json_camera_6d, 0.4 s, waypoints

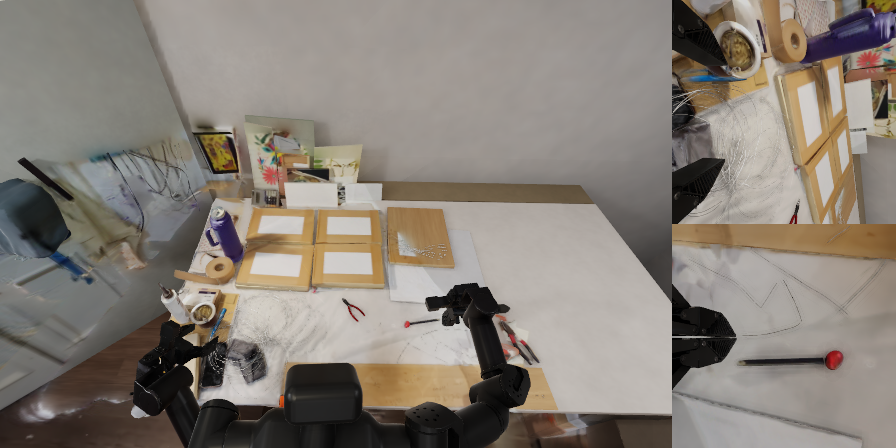R 453 407 1271, -1 67 74, -11 -74 66, 0. L -468 394 1137, 34 -15 93, 91 31 -29, 103. Camera 1275, 1 -67 -74
{"right": {"position": [0.453, 0.407, 1.271], "rotation": [-0.994, 0.080, -0.079, -0.113, -0.739, 0.664], "gripper": 0.000}, "left": {"position": [-0.468, 0.394, 1.137], "rotation": [0.244, -0.939, -0.244, 0.907, 0.310, -0.286], "gripper": 0.103}}

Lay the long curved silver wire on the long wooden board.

{"right": {"position": [0.463, 0.446, 1.309], "rotation": [-0.998, 0.040, -0.057, -0.068, -0.744, 0.665], "gripper": 0.024}, "left": {"position": [-0.468, 0.394, 1.137], "rotation": [0.244, -0.939, -0.244, 0.907, 0.310, -0.286], "gripper": 0.103}}
